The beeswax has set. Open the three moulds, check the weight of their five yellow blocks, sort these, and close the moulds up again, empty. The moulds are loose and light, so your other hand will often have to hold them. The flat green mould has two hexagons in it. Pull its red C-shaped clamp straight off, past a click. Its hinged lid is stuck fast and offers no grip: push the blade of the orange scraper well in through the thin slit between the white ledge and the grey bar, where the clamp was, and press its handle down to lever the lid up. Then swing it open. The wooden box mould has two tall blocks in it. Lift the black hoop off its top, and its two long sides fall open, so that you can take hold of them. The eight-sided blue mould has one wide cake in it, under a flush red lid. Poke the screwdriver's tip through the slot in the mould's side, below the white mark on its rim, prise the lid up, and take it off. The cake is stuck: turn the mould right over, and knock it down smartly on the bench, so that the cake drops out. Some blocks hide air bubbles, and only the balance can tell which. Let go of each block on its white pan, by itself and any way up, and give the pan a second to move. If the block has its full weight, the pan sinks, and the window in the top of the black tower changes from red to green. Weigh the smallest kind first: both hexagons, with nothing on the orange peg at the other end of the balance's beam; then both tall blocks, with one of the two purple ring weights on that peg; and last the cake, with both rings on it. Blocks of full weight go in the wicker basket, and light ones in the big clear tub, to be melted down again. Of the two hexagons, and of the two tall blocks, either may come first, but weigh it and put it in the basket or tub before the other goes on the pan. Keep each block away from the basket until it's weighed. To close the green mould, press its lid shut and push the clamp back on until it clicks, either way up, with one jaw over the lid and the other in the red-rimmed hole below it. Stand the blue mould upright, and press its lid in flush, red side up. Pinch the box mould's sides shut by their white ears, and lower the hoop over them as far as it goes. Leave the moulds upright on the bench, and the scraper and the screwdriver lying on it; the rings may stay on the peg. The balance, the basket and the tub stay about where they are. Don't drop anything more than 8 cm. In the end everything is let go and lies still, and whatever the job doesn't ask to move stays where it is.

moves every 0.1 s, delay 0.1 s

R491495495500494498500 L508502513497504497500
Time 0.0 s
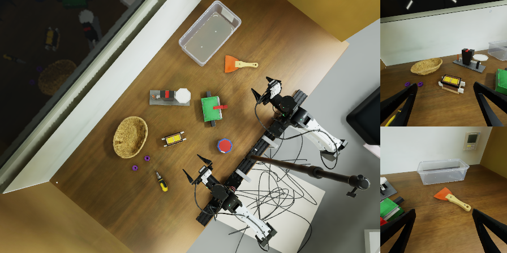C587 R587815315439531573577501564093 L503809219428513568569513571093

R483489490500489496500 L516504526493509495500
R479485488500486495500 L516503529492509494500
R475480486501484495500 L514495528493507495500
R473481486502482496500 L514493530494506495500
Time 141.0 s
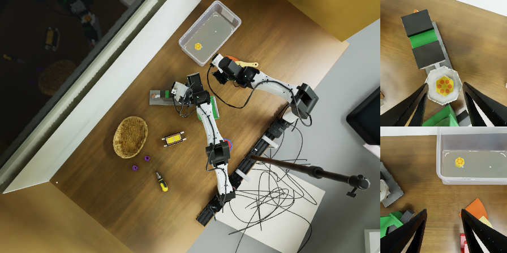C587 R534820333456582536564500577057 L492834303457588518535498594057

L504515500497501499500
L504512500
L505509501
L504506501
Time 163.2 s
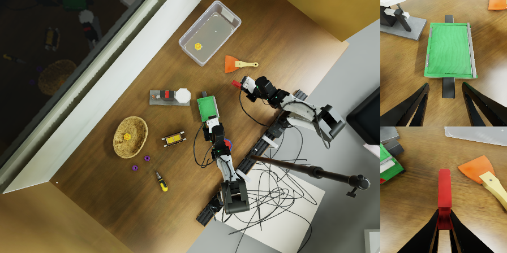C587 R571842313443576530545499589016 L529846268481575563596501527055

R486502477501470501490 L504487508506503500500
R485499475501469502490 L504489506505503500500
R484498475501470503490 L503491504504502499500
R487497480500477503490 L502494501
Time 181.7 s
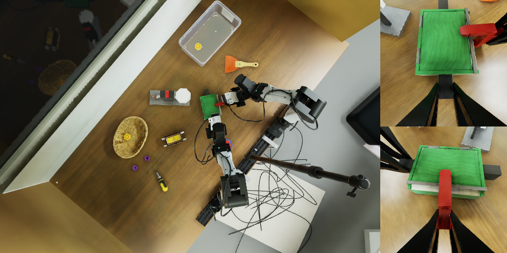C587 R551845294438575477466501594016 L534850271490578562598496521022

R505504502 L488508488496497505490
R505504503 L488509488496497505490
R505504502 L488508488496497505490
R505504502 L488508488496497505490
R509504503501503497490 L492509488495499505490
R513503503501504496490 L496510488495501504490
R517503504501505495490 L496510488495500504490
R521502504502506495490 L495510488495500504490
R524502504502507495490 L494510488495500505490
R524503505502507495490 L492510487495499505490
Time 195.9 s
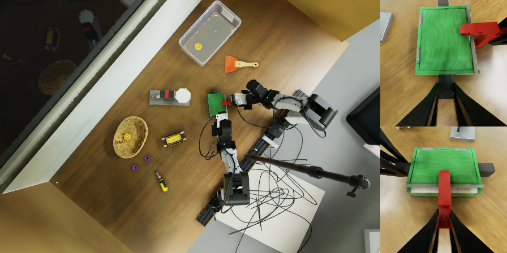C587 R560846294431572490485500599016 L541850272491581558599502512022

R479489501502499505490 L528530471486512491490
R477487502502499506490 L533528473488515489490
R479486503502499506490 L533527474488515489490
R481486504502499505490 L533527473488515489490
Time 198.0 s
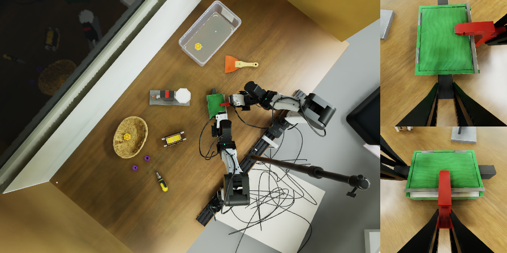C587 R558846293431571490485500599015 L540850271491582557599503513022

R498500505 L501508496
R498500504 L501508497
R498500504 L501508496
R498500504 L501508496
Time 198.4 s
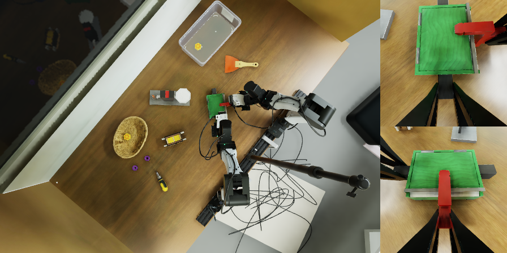C587 R558846293431572489485501599016 L540850271491582557599503513022

R498500504 L501508496
R498500504 L501508496
R498500504 L501508497
R498500504 L501508496
R498500504 L501508496
R498500504 L501508496
R492498503502500501490 L508516486493504497490
R487495503503498501490 L515524475488507495490
R482492502503498503490 L523528471486510493490
R479488503503498505490 L532532468485514490490
R480486504503498507490 L538530469486517488490
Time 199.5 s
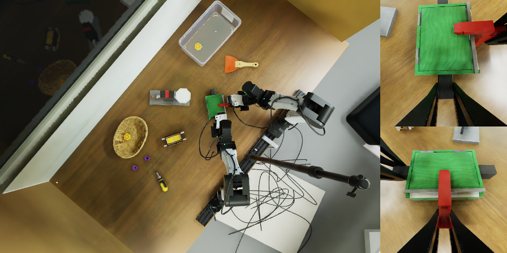C587 R556846292432572488483500599016 L539850270489583555599504515022

R479483504503499508490 L545529470487520486490
R481484505503499508490 L545529470487520486490
R483484505503499507490 L544529471487520486490
R483484505503499507490 L544528471487520486490
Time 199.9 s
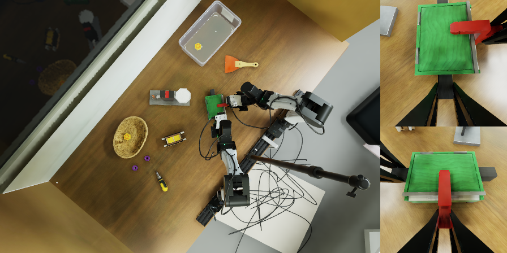C587 R554846292432572488483500598016 L539850270488583555599504515022

R483484506503499507490 L544528471487520486490
R488488506503500505490 L536524477490516489490
R492491506503501504490 L529520482492513491490
R495493507502501503490 L524518485493511492490
R496493506502501502490 L523517486494511493490
R498495506502501502490 L519515488495509494490
R500496506502502501490 L516514489495508495490
R501497506 L514514490495507496490
R502498506 L512514491496506496490
R503499505502502500490 L509512493497505497490
R505500505 L508511494497504497490
R506500505502502499490 L506510495498503498490
R506501505 L505510495498503498490
R506501505 L505510495498503498490
R506500505 L505510495498503498490
R506500505 L505510495498503498490
R506500505 L505510495498503498490
R505501504 L505510494498502498490
R504501504 L504510494497502498490
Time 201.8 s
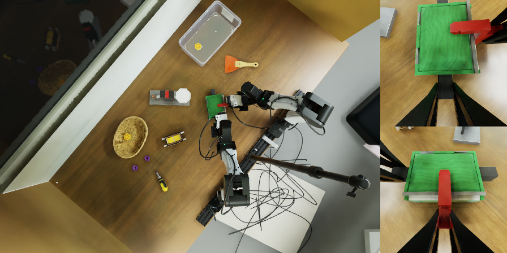C587 R555846292432573489483500599016 L539850270489583555599504514022

R503501503 L504510494497501498490
R502501503 L503510494497501498490
R501501503 L503511492497501498490
R501501503 L503511492497500498490
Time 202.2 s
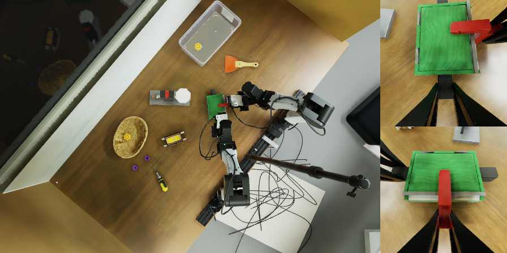C587 R556846292432573489483500599015 L540850271489583555599505512022

R501501503 L503510493497500498490
R501501503 L503510493497500498490
R500501503 L502510493497500497490
R500501503 L502510493497500497490
R500501503 L502510493497500497490
R500501502 L502510492497500497490
R500501502 L502511492497500497490
R500501502 L502510492497500497490
R500501502 L502510493497500497490
R500501502 L502510493497500497490
L502510493497500497490
R500500501501499500490 L502510493497500497490
R500501501501499500535 L502510493497500497490
R501501501501500499535 L502511492497500497490
R497486499500499501524 L501508493497500499490
R491469489497494504500 L500505495498500500490
R485461490498493507500 L500504495498500501490
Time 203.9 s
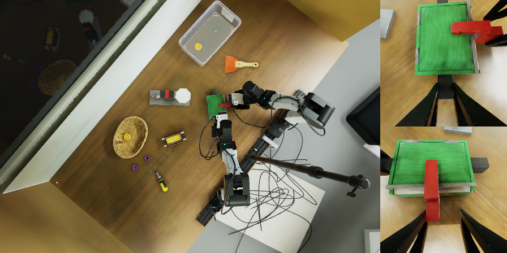C587 R558848296435576496489495599049 L540850271489583555599505512022

R487449493501493513500 L503500497499501503526
R499450491501493513500 L506495501500501504526
R501452491501492514500 L508490506503501503520
R496465489499491512500 L501473526513497499500
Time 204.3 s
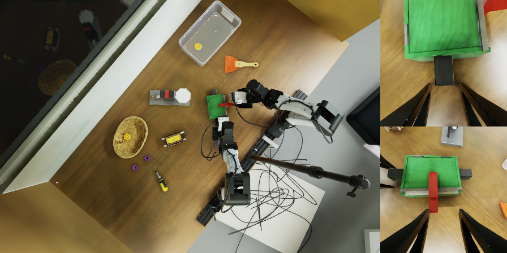C587 R560839297434575500491492599049 L540855264485588546599513508046

R492478485496490509500 L495473526514494496500
R490484483495490507500 L501464528516496494500
R490485483495490507500 L509455530518499494500
R490485483495490507500 L508443522518498491500
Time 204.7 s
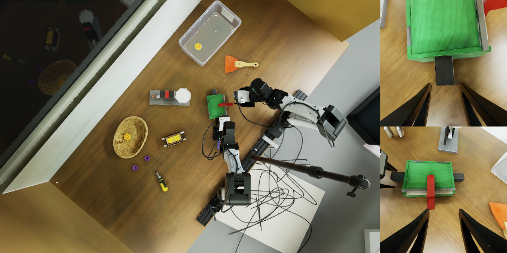C587 R561834299431572503492488599049 L540855264481587546598518507047

R490485483495491506500 L505432515517497488500
R490485485495492506500 L502429513518496486500
R491488487496493506500 L495444509518496486500
R494493488496494504500 L487459505517496487500
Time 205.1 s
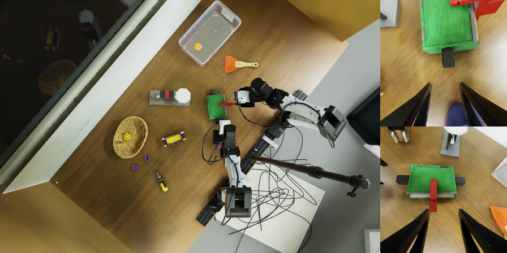C587 R560832297429570499488489599049 L539845259482587545598517508047

R496497491497496502500 L483473495514498488500
R497498494498497501500 L489479497512500489500
R499499497 L488476499514501490500
L484473499515501490500
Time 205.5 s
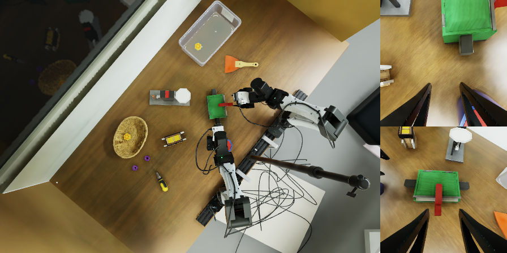C587 R559830295427568494485492598049 L532844251484588545599512511047

L479473494515500491500
L486472502516501492500
L485472503517502493500
L480472500517502493500
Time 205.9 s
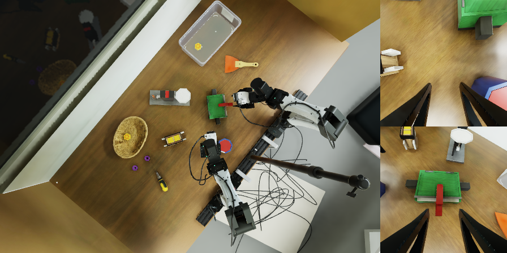C587 R559830295427568494484492598049 L524845242487589544599509513047

L475472495517501494500
L484471505517503495500
L481471507517503496500
L474471506517502497500
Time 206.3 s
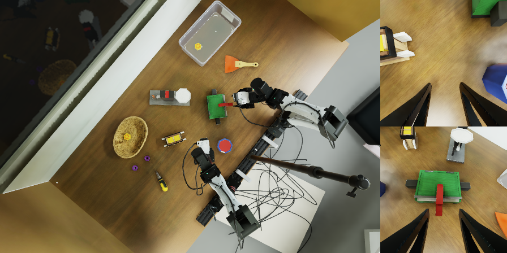C587 R559830295427568494484492598049 L518845234490589544599504514047

L464470503518501498500
L471469511518502499500
L465466516520503502500
L457464517521502504500
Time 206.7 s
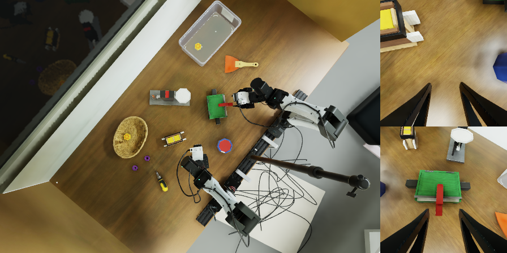C587 R559830295427568494484492598049 L512847226495590543599498515047

L448464512521500504500
L458464516520501505500
L454464519521501508500
L449464520521500509500
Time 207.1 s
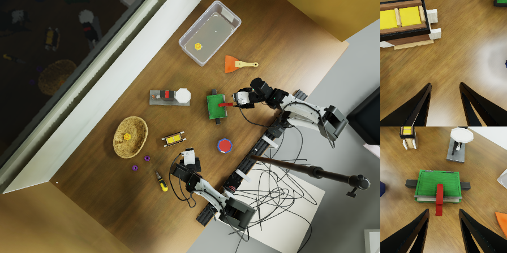C587 R559830295427568494484492598049 L503847222497588546599495515047

L439465518521498510500
L446464519520498510500
L445464517520498510500
L441464516520498510500
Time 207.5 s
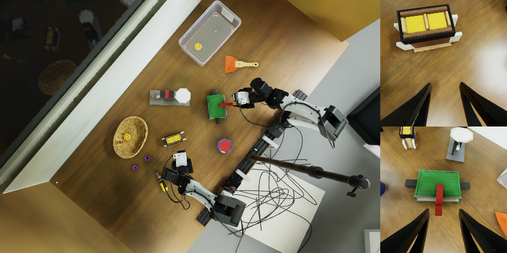C587 R559830295427568494484492598049 L492847221496585552599496515047

L434465514520497510500
L444464514519498510500
L444464513519498511500
L440463512519497511500
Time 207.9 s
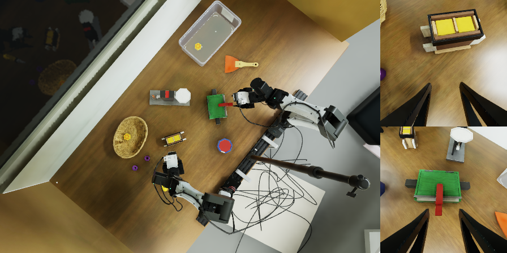C587 R559830295427568494484492598049 L481848220494583556599497516047

L433464510520496511500
L443464510518497511500
L444464509518497511500
L442463509518497510500
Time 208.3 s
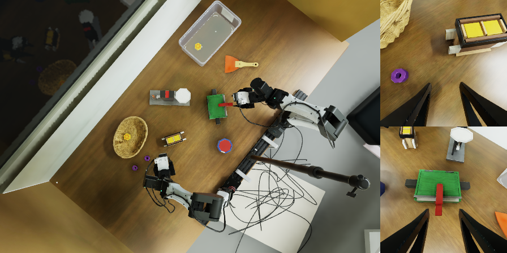C587 R559830295427568494484492598049 L468849219491579560598498517047

L439463507518497510500
L444463507517497510500
L453466507516497510500
L459469508515497510500
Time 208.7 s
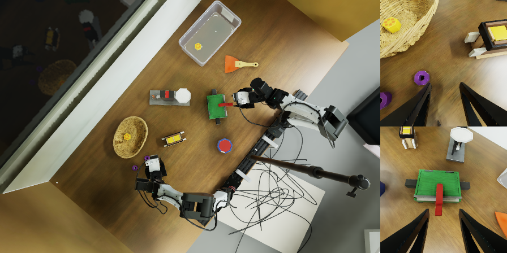C587 R559830295427568494484492598049 L457849218488576564598500519047

L462470507515497510500
L463469507514497510500
L464467507514497511500
L465466507514498511500
